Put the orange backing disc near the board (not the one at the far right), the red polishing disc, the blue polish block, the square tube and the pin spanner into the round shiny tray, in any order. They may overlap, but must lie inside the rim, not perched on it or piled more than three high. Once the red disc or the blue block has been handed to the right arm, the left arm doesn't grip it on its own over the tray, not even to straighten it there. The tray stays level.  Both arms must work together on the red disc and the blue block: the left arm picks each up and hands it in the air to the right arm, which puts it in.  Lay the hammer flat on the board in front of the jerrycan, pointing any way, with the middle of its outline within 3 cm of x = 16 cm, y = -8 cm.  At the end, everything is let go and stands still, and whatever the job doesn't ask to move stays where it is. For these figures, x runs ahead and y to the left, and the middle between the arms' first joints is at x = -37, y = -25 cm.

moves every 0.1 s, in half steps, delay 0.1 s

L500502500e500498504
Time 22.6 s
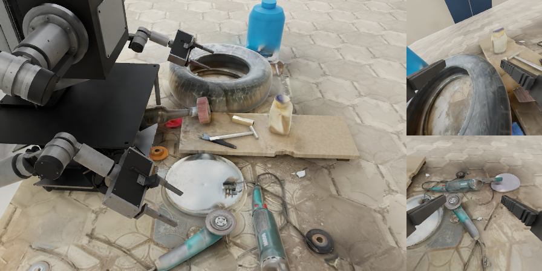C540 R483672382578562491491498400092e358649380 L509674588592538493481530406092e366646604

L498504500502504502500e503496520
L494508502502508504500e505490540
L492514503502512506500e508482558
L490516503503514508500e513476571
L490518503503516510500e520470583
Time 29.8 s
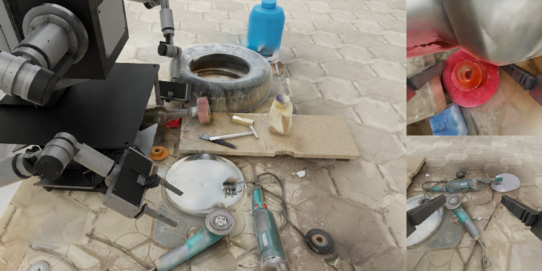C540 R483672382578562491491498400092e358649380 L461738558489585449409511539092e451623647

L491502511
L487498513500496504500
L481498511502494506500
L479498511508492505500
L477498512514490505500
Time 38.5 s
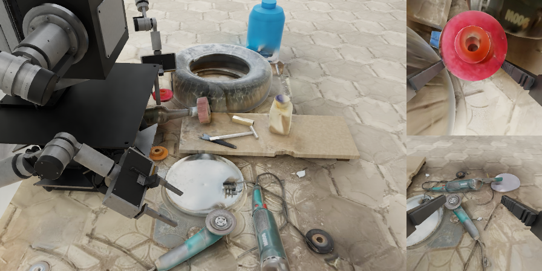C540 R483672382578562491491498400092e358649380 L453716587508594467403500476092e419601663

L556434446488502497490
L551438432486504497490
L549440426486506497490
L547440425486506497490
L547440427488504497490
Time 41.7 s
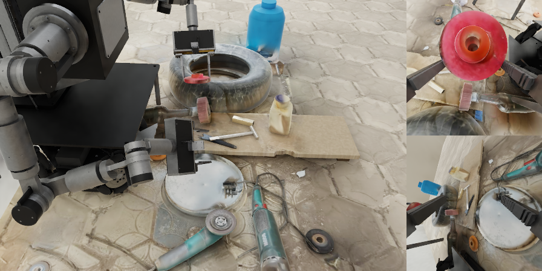C540 R504677455554553565508574434092e399665391 L493665530508575434401500488092e459619644

R490424681538454523500e644488530
R478426652526456524500e634476527
R472434624518458523500e624466526
R471444598511464521500e608460523
R475454572503470520500e590458520
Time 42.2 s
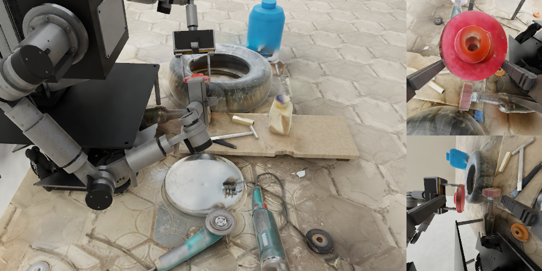C540 R499659498510538592509592461092e435661398 L493665530508575434401500488092e459619644

R481464549501478516500e573462517
R486474533501484510500e549470511
R493486519498490506500e530482506
R498494506e512492501
hold
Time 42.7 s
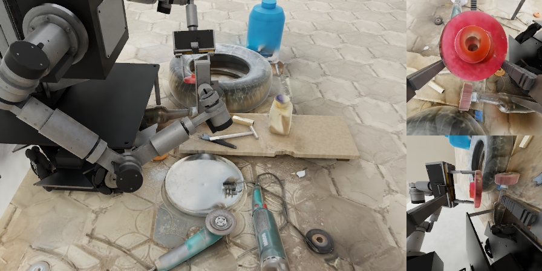C540 R496652508491537592504593463092e450653401 L493665530508575434401500488092e459619644

hold
hold
hold
R499506508500502500486
R497512516500502500486
R497512520500500500480
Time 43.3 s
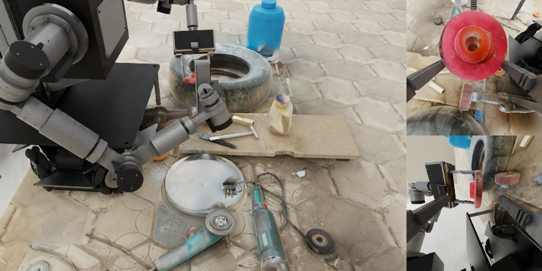C540 R495653509491537592504593463081e450653402 L493665530508575434401500488092e459619644

R497512520500500500486
R497512520500500498492
R497510520
R498508522
R498508522
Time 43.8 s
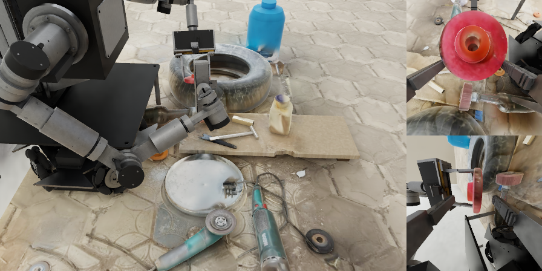C540 R495656515491538592504593463063e449654405 L493665530508575434401500488092e459619644

R498508522
R497508520
R497504512
R499504510500500500494
R499506514500500500494
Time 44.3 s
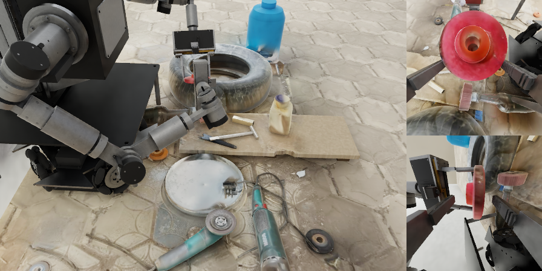C540 R494658520491538592504593463061e449653408 L493665530508575434401500488092e459619644

R497504514
R498502506500500500460
R500500502500500500460
R500500500500500500466
R500500500500500500479
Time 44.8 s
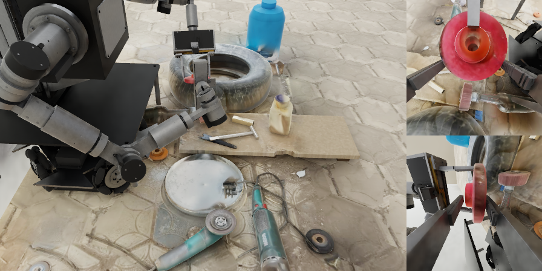C540 R494659522491538592504593463031e449653409 L493665530508575434401500488092e459619644

R500500500500500500485
R500500500500500500485
R500500500500500500485
L500500500500500500514
hold
hold
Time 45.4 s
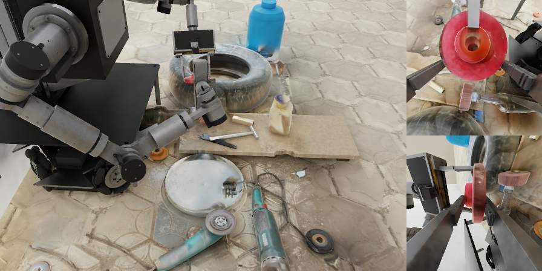C540 R494659522491538592504593463028e449653409 L493665530508575434401500488092e459619644

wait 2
R501490488 L499488512
R502480474 L498478526
R504480472 L498478528
R504480474 L498480526
R503490486 L499488514
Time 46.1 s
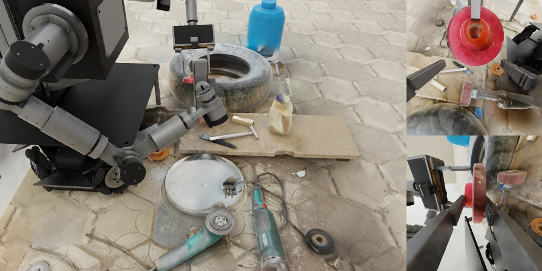C540 R494656517491538592504592462028e449653407 L493660534508574434401500488092e457617646

L500498504
hold
hold
R507510491502504502490e491506491
R527546462506516504490e466524468
R551596422506530506490e430542439
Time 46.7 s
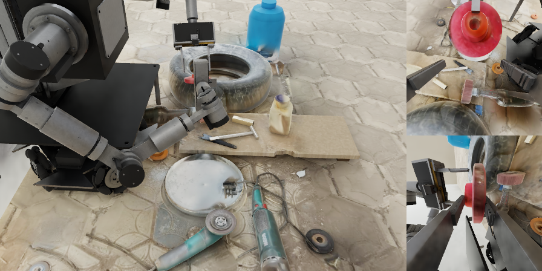C540 R495657514493537593503593464028e447655403 L493659535508575434401500488092e456616648

R556640380503544508490e400546417
R545674339497552508490e373542401
R521696306487552509490e361526397
R490694292478548508490e363506401
R466670300474540506490e376490412
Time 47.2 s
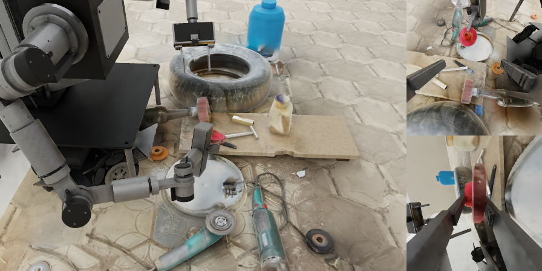C540 R506699474531541586482591463028e419664381 L493659535508575434401500488092e456616648

R456630335476530506490e401482433
R467576396484518503490e441484460
R483528461492506501490e477492484
R496504494
hold
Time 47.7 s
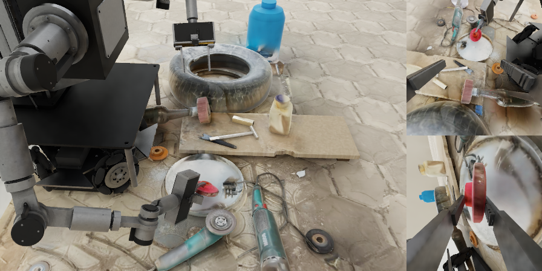C540 R499723444545554572472584454028e400661368 L493659535508575434401500488092e456616648

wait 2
R502508500
R502516500
R500518500
R502518500
R502518502
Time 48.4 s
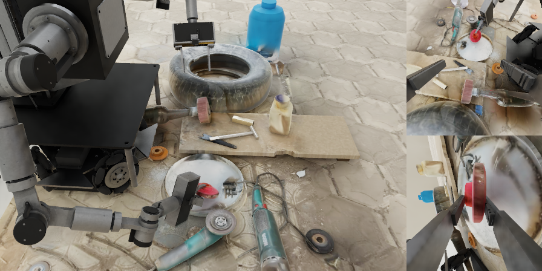C540 R499726444545554571472584454028e400661369 L493659535508575434401500488092e456616648

R502518502502500502490
R500508502502500502540
R500500502500500500540
R500500500500500500533
R500500500500500500520
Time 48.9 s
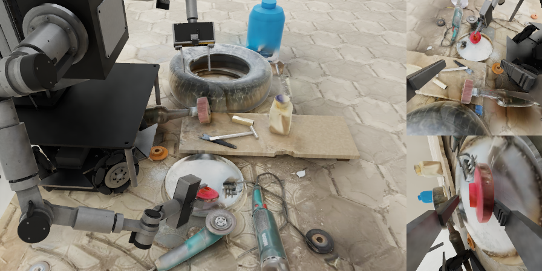C540 R500729444545553572472585455055e401662371 L493659535508575434401500488092e456616648

R500500500500500500507
hold
hold
hold
R493498490
R489496481
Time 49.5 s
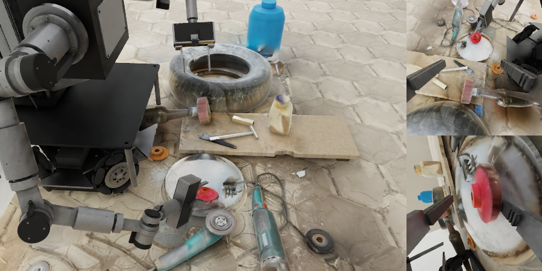C540 R500728444545553572472585455068e401662371 L493659535508575434401500488092e456616648

R487496479
R485496479
R487494479
R489492481
R493494488
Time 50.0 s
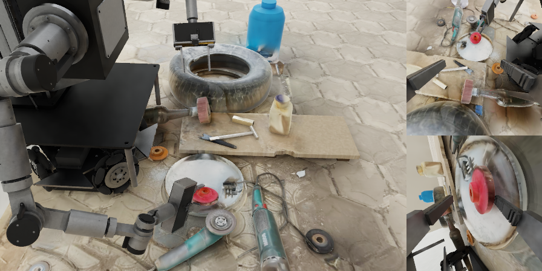C540 R496727439545553572471585455068e397660367 L493659535508575434401500488092e456616648

R493476488
R493454486
R495452486
R495458490
R498478494
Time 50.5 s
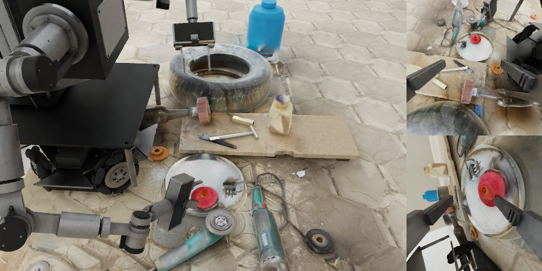C540 R495717436545553572471585456068e395657362 L493659535508575434401500488092e455616648

R500496498
hold
hold
L498510504502502500500e502502498
L491540515512502501500e504504496
L482580529524504502500e507508491
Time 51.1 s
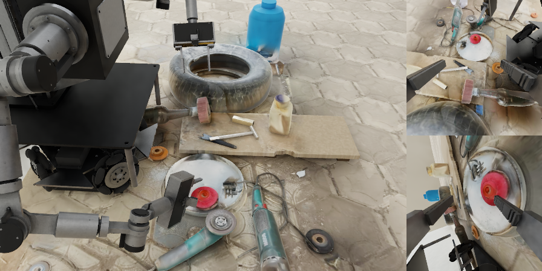C540 R495715436545553572472585455068e394657360 L493661536508576435401500489092e456616647

L473610546534508504500e507514487
L464626563540510503500e507518485
L457632575546512501500e505522484
L452630584548514499500e507526479
L452620588548518495500e505526480
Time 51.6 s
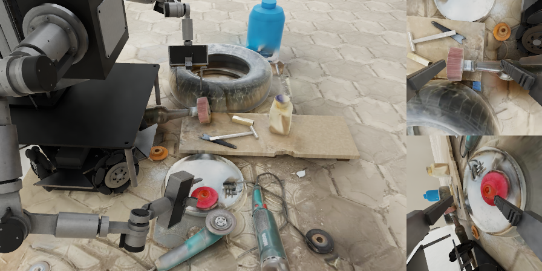C540 R495715436545553572472585455068e394657360 L484693553502594467400501497092e458620644

L452604590546520493500e505526480
L456584583541522491500e503528480
L463568571537522491500e502528478
L470550556529520490500e503526480
L477534544523518490500e499520486
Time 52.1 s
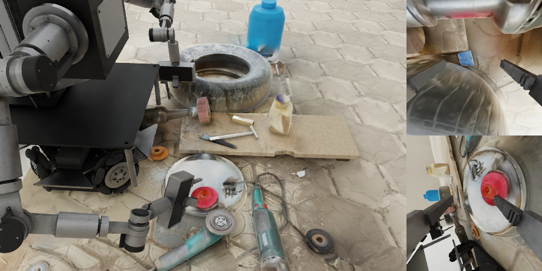C540 R495715436545553572472585455068e394657360 L472717574507600506402505518092e459627638

L484524531516514493500e499516488
L493512515508508495500e500508494
L496504504e500504496
hold
hold
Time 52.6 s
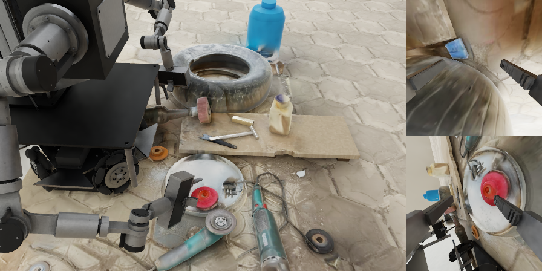C540 R495715436545553572472585455068e394657360 L468722580512598516404507528092e459630636

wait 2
L506508500
L514518497502498502500
L516520497
L514520497
L514520497502500500500
